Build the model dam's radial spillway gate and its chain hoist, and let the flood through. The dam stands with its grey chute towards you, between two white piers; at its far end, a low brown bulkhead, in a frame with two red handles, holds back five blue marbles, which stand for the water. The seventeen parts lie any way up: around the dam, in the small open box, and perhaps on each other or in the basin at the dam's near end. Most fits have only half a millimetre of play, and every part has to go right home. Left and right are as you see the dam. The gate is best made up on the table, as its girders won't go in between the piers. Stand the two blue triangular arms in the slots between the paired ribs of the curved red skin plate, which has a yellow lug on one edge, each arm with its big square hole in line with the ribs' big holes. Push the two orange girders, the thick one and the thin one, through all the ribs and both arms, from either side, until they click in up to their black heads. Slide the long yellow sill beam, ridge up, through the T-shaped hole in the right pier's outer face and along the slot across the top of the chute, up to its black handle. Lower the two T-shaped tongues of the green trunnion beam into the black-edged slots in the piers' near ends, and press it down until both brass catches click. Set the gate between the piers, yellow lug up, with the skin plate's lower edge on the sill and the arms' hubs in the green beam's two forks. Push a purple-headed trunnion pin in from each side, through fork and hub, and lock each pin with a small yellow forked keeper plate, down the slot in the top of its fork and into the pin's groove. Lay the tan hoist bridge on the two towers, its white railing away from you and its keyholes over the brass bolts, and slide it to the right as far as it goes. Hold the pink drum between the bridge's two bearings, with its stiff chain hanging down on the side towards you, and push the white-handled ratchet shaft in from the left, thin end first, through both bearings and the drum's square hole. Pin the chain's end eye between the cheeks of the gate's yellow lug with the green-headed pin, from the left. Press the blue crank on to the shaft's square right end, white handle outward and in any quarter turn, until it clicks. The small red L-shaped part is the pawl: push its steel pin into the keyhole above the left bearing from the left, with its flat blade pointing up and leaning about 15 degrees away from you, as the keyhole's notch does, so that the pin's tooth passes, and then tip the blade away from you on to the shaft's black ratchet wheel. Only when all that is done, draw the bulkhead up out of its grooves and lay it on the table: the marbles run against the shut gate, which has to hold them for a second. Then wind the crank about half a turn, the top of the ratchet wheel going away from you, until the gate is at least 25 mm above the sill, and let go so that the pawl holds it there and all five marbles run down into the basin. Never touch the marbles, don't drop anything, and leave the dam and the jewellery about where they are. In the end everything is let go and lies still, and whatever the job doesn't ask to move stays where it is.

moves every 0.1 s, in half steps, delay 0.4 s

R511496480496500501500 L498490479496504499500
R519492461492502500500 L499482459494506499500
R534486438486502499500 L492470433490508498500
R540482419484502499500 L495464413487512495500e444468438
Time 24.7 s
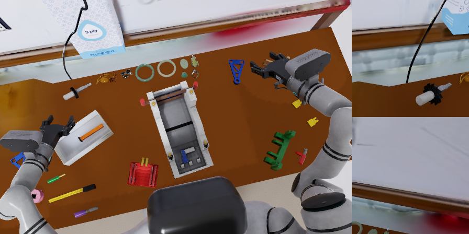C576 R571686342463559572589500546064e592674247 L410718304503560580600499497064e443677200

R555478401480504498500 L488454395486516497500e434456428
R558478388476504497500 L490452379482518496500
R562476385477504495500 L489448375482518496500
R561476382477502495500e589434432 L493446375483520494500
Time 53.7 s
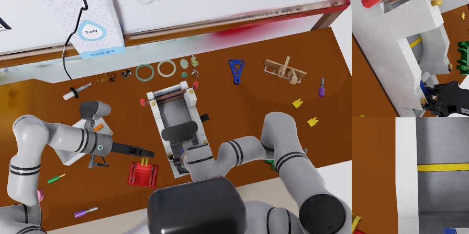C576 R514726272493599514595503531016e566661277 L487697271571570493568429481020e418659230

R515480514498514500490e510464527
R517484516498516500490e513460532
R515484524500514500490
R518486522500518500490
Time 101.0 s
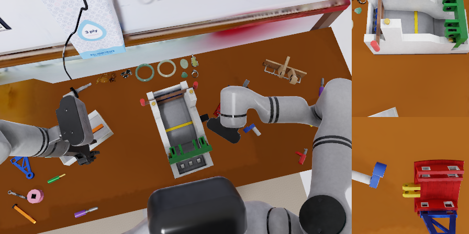C576 R559713325526586543415500552024e590637289 L452676273524597508532500405026e400620233

R500506500
R500506500
R500506500
R500504500
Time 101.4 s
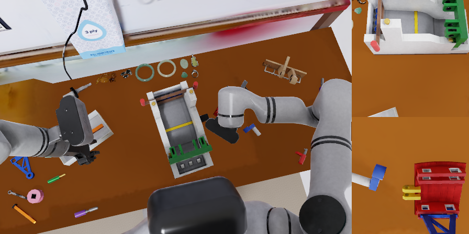C576 R559715325527586543415501552024e589638289 L452676273524597508532500405026e400620233

hold
hold
hold
R500502500500500500514
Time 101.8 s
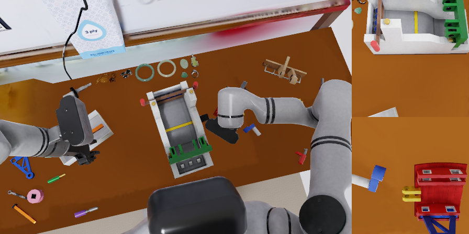C576 R559716325527586543415501552024e589639288 L452676273524597508532500405026e400620233

R500502500500500500509
R500502500500500500507
hold
hold
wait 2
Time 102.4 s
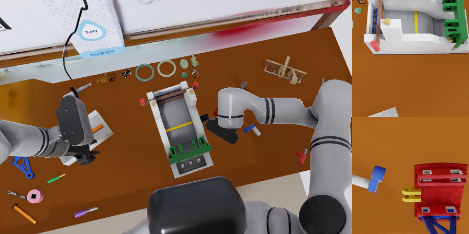C576 R559716325527586543415501552033e589639288 L452676273524597508532500405026e400620233

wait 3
R495484493 L485512495498486502510
R491470486 L468524489495474503510
R489468485 L445540480493458505507
R494472489 L429552476492444507500
R497484495 L413564468492432508500
R500494500 L403572464492424507500
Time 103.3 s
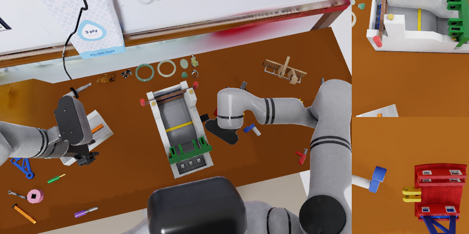C576 R559715325527586543415501552033e588639289 L451677273523597509536499407030e400620232

L400576462492422507500
L398578461494420507500
L400578460499420506500
L402578460499420504500
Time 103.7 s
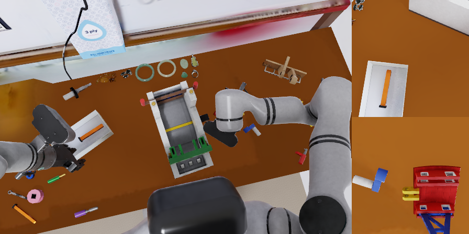C576 R557710322527586543415501552033e587637290 L435689268514598512574497433036e396624217

L406576461502424502500e523550433
L412572462503428503500e527552441
L425564467506434501500
L434556473506444501500
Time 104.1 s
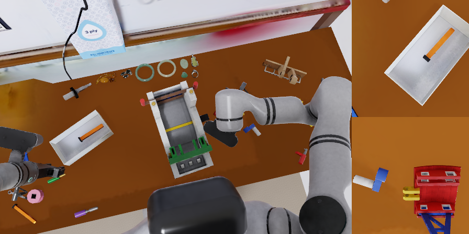C576 R557710322527586543415501552033e587637290 L414704261502599514599500487036e397630200

L445546480506454501500
L452538483506460501500
L466528488506470499500
L474522488504478499500
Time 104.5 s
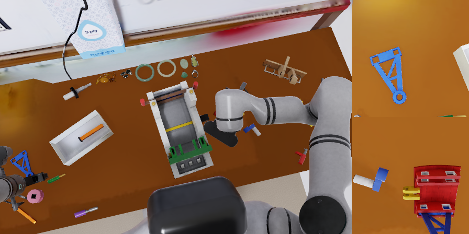C576 R557710322527586543415501552033e587637290 L396718254492598516593502537036e402639189

L487512495502488500500
L497504497
hold
hold
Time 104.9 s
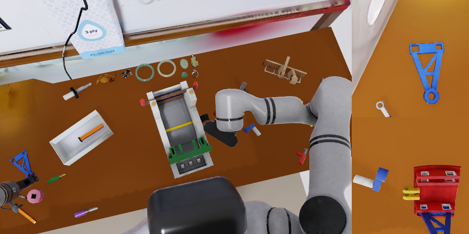C576 R557710322527586543415501552033e587637290 L387725251487598517581501559036e405644185

hold
L494510509
L486522517
L481530529
L480534535
L483534531
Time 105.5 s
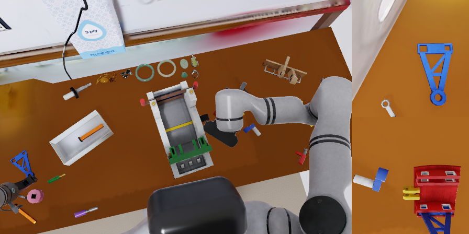C576 R557710322527586543415501552033e587637290 L385726250486598517578501562036e405645186

L486534526
L493530515
L498524510
L501516506
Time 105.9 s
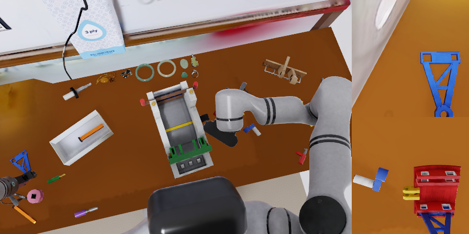C576 R557710322527586543415501552033e587637290 L381733255486598516578501562036e405648191

L501510504
L499504504502502500463
L500502502500500500463
L500502498500500500476
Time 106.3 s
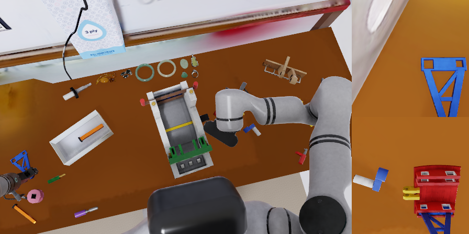C576 R557710322527586543415501552033e587637290 L380738258486598517578501562036e406650194

L500502498500500500477
L500502498500500500477
hold
hold
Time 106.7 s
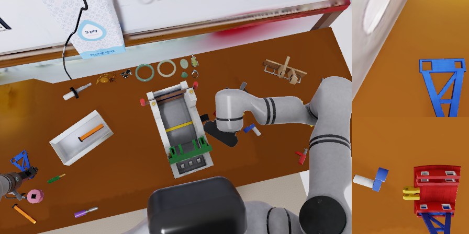C576 R557710322527586543415501552033e587637290 L380739258486597517578500562024e406651194

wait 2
R484490509502494511486 L500486498
R468482515504490519486 L500472498
R453472527506484528491 L519458516503502497490
R439464534506480536500 L541456529507506495490
R429452542507476544500 L563454547512510492490
R420448546510474549500 L575456551513512488490
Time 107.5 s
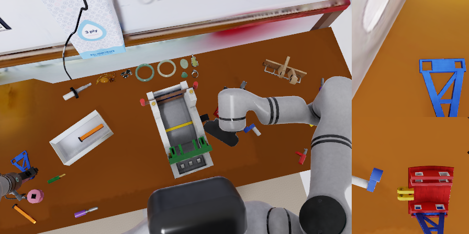C576 R554708323521587544413496550024e590636289 L380738258486598517579500562024e406650194

R417446549511474554500 L581456553511514488490
R416448547509472553500 L582456557510512490490
R419446550509474553500 L585454560510512490490
R416444547506474555500 L589454561513514488490
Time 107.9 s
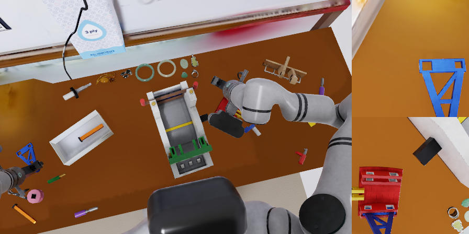C576 R539700331488586550411468533019e601633285 L390729264492597523581493558024e405649194

R425452543506478548500 L589454561511516488490e507516544
R432456538505482544500 L587454558508514490490e507516553
R439464527502484537500 L591452563508514490490
R445468525499488534500 L591454561508516492490
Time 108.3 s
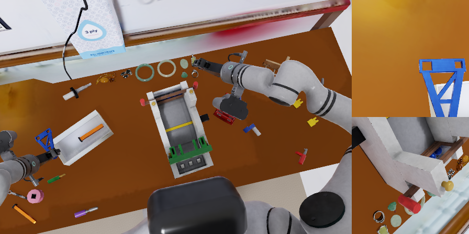C576 R520688341446569548425435510019e611634277 L408721275502595530585482550024e405649199

R451472518499488531500 L591454559508516493490
R454478512498488526500 L591454559508514493490
R463486508498490520500 L591454559506514493490
R470488506499492516500 L594454558506516493490
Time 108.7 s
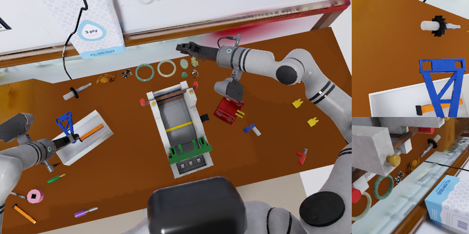C576 R508679349423548541446416496019e608640277 L425712287513593534587473541024e406651210

R483496502498496508500 L592452557506516493490
R490500498 L592454557503514495490
R496502499 L592454557503514497490e546484588
R498504500 L594452558503514497490
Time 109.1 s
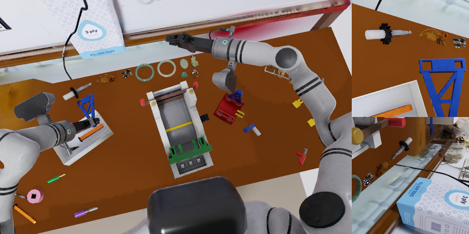C576 R501674352414536536459409492019e600648278 L441704297519591536589468533024e408651223

R500504500 L588454554503512497490
R500504500 L585456552504512499490
L574462545502510498490
L567466541502508498490
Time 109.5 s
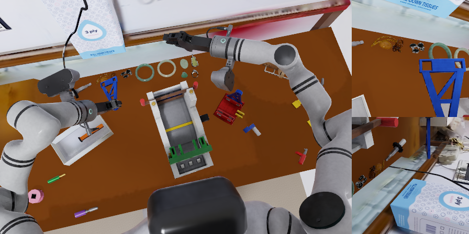C576 R499673352412533534463408492019e598649279 L462695309527590535590464523024e416647241

L556472535502508498490
L549474529502508498490
L536480522
L531482517
